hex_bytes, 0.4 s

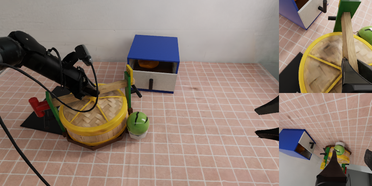R 286 303 237, -52 75 40, -36 23 -90, 55. L -138 348 392, 57 78 26, 43 -1 -90, 14. Camera 510, 1 67 74, 100 -1 0

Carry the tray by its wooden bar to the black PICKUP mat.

80080080080080080071770B61F72D8EC80B6BAFFF
